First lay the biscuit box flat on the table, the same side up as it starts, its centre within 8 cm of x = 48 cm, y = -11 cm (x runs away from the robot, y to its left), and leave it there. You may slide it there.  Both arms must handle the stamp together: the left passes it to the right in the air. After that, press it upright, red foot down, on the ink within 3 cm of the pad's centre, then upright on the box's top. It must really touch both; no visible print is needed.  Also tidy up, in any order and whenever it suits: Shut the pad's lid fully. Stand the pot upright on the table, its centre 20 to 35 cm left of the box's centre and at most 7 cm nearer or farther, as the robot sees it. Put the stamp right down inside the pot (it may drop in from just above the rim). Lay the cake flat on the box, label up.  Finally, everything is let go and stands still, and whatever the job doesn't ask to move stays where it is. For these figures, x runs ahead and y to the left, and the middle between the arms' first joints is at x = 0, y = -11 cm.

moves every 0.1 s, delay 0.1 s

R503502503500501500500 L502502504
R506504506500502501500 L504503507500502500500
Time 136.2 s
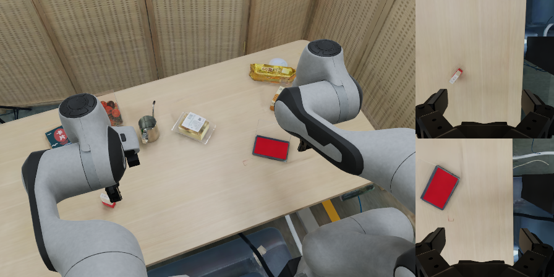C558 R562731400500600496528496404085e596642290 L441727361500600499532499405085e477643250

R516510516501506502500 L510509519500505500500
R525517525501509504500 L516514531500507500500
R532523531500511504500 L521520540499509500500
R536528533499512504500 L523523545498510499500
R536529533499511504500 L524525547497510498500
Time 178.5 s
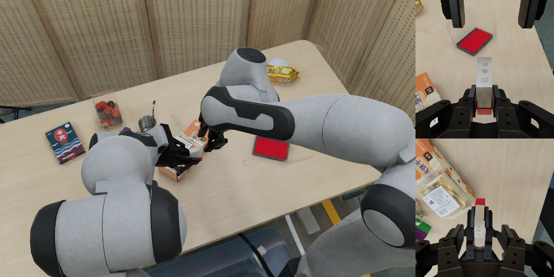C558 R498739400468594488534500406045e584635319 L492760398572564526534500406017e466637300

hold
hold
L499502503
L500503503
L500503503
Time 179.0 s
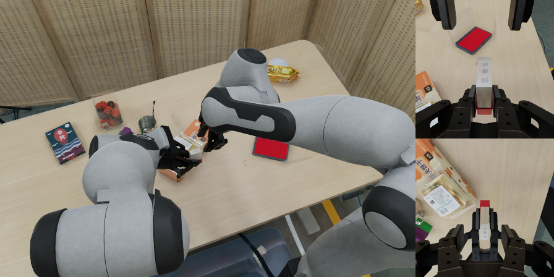C558 R498739400468594489534500406045e585635318 L492759397571565527535500406017e467636297

L500503503
L500503503
L500503503
L500503503
L500503504
L500502504
L499501504
L499500504
L499499502
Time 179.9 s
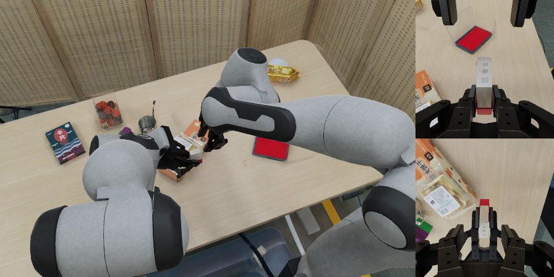C558 R498739400468594489534500406045e585635318 L492760397572565527535500406017e466636298

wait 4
R498504500
R497507499
R493515498
R490522497
R490521497
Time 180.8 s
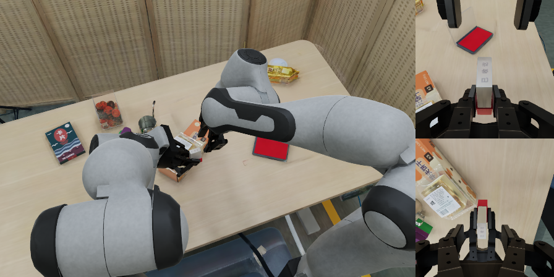C558 R498740400468594489533500406045e584635319 L492760398572565527535500406017e466636299

R489522496
R489520497
R490515497
R491514497
R492512497
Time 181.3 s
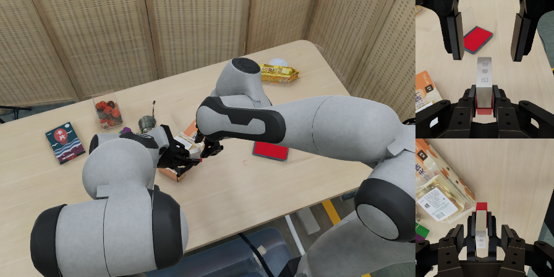C558 R495746399468594489533500406045e582635322 L492760398572565527535500406017e466636299

R493511498
R493511498
R492512498
R493510498
R493510498
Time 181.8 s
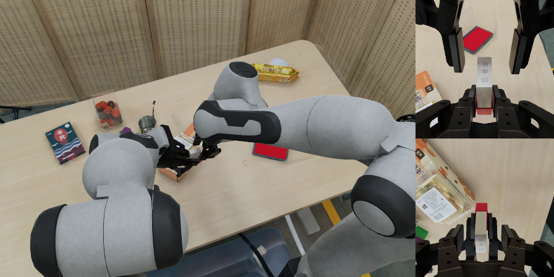C558 R494749398468594489533500405045e580635324 L492760398571565527535500406017e466636299

R493510498
R494508498
R495506498
R496505498
R496504499
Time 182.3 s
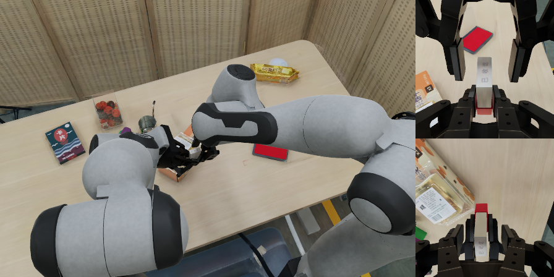C558 R493751398468594489533499405045e579635325 L492760398572565527535500406017e466636299

R496504499
R496504499
R497503499
R498503499
R499501500500499500460
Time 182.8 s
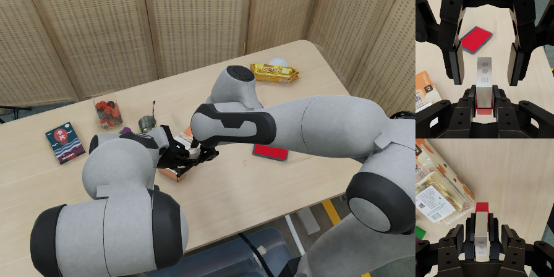C558 R493752398468594488534500406045e579635326 L492760398572564527535500406017e466636299

R500500500500500500460
R500499500500500500460
R500498501500500500470
R500498500500500500484
R500498500499500500487
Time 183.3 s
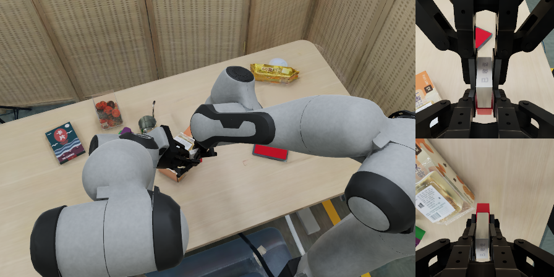C558 R492752398468594488534500406014e579635326 L492759398572564527535500406017e466636298

R500498500499500500487
R500498500499500500487
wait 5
L500501500500500500540
L500501500500500500540
L500501500500500500540
L500501500500500500540
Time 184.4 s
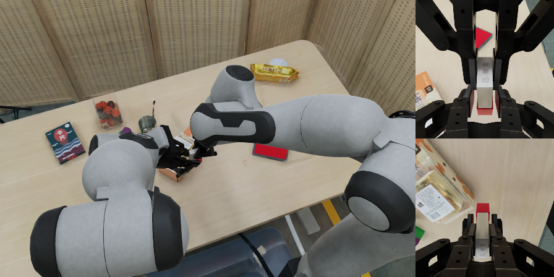C558 R492751398468594487534499406014e579635326 L492759398572564527535500406037e466636298

L500501500500500500540
R502502501 L499501500500500500536
R502502501 L494496498500500500524
R502502500 L488491496500500500513
R505502502 L478481492
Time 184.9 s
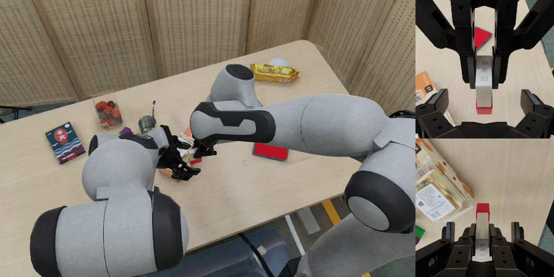C558 R492751398468594487534499406014e579635326 L491759397572565527535500406085e466636297

R509503504 L471472489
R521504510501502499490 L464469493499498501500
R533506514501503499490 L462469498498497502500
R542507518501503499490 L466480512495495506500
R547506519501503500490 L471492526492493510500
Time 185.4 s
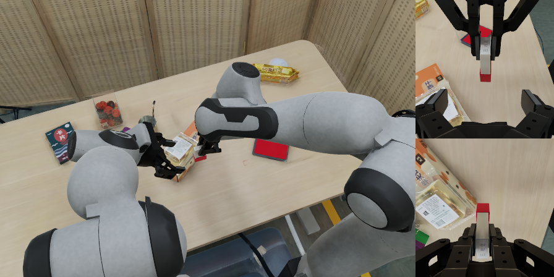C558 R499753403467594488531499405014e579635327 L477751395570567527536500407085e466635292

R548504518501503500490 L476502539491493512500
R547502516501503500490 L478509549490492514500
R546501514501503500490 L480515554490492514500
R545500513502503499490 L480520557490492513500
R545500513502503499490 L480523558490492513500
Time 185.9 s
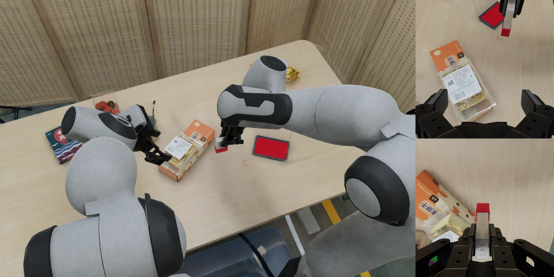C558 R516756412466594490525498403014e582635328 L468750406554580525545497411085e465636296

R546500513502502499490 L480523559490492513500
R547500513502502499490 L480522560491492513500
R547501513502502498490 L482521560492492513500
R547501513501502498490 L482520561492492513500
R547502514501502498490 L483520560492491513500
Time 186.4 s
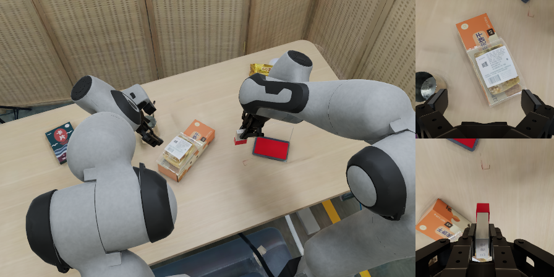C558 R532757420464593492518499402014e584635329 L458756421537591518553495416085e461640311

R547503515501502497490 L482520561492491513500
R547504516501501497490 L481521561493491513500
R545507517501501497490 L482522558493492512500
R544509518500501497490 L484524554492492512500
R541517519500502497490 L488527545492493511500
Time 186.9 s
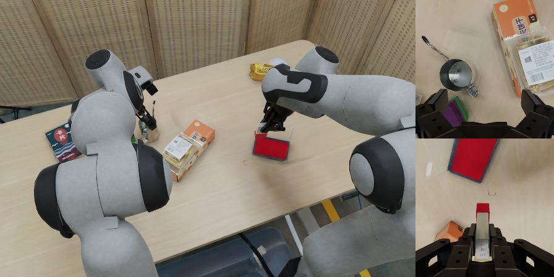C558 R548758426463593496512500401014e586636331 L450761437519598511562497422085e459647325

R538525519499501497490 L492528540493493511500
R529534516499500497490 L496529532494494510500
R521540514500499497490 L499528526494494509500
R510532512 L502521520496496506500
R504530509 L503518517497497505500
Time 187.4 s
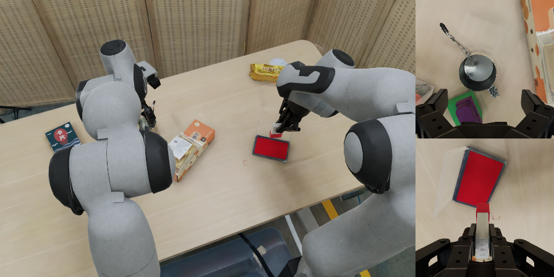C558 R560768430465593495510498401014e585637338 L446769444507600503568497427085e459654335

R500527508 L502516515498497505500
R499519507 L502512513498498505500
R498518507 L503512513498498505500
R497517506 L505513513498498504500
R497514506 L505512513499498504500
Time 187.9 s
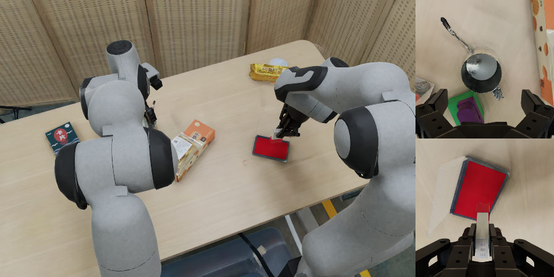C558 R561775430465593494510498401014e583638345 L446772445504600501569498428085e460657339

R497514506 L505512513499498504500
R497514506 L505512512499498504500
R497512506 L505511512500499503500
R497513506 L505509512
R497513506 L505508513
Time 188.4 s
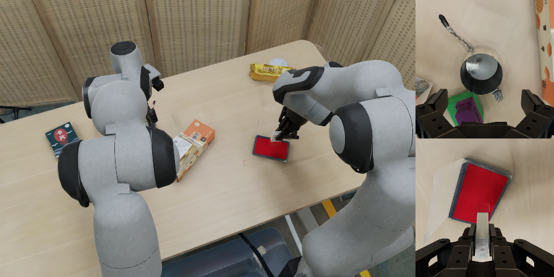C558 R560779430465593494510498401014e582640348 L446774444502600500570498429085e461658340

R497510506 L504507513
R497510506 L505507513
R497509506 L505506512
R497507506 L503505509
R497506505 L501503506
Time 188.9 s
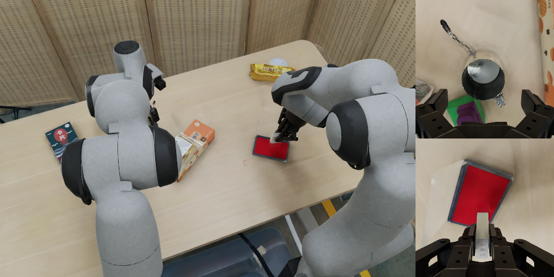C558 R560781430465593494510498401014e581640350 L447776447500600500570500429085e461659341

R498505505 L499501502
R498504505 L498499500
R498504505 L498498498
R498503505 L499498498
R498503504 L500498498
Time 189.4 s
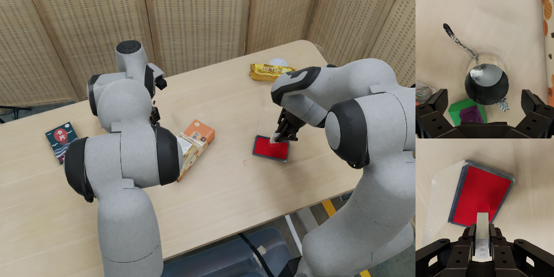C558 R560782431465594495511499401014e581641351 L447777448500600500571500429085e462660343

R498503503 L501498498
R498502502 L501498498
L501498497
L501498497
L501498497
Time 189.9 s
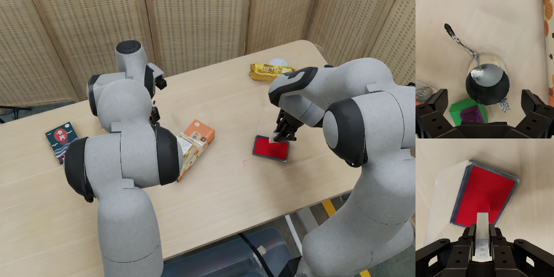C558 R560783432466594496511500401014e580641352 L447777448500600500571500429085e462660343

L501498497
L501498497
L501499497
L501500497
L501500497
L501501498
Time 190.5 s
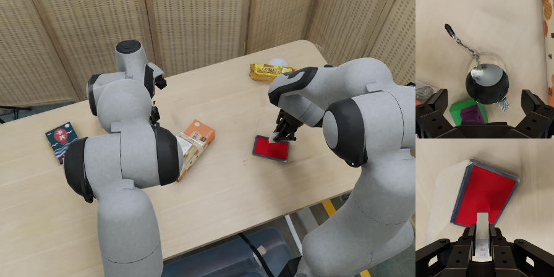C558 R560783432466594496511500401014e580641352 L447776448500600500571500429085e462660342

hold
hold
hold
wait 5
R500504499 L500508500
R500509498 L500516499
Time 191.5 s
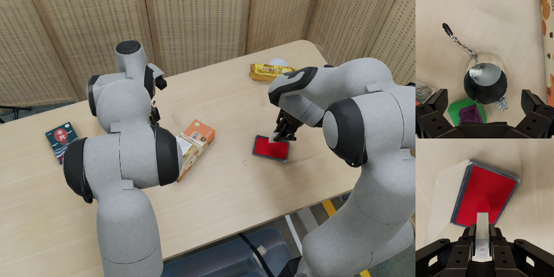C558 R560783432466594496511500401014e580641353 L447776448500600500571500429085e461660342

R500515498 L500525499
R501520497 L500532500
R501519497 L500528502
R500519497 L499527504
R499518498 L499525506
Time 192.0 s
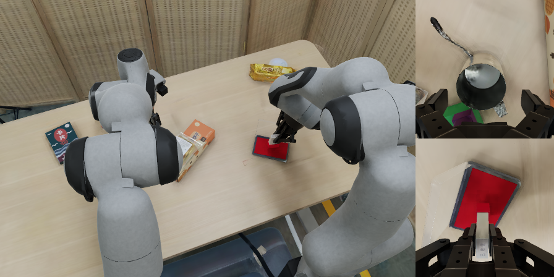C558 R560787431465594496510500401014e579642355 L447783446500600500571500429085e461661344

R498514499 L499519506
R498513500 L499518506
R499513501 L499517506
R499511502 L499515506
R499511502 L499515506
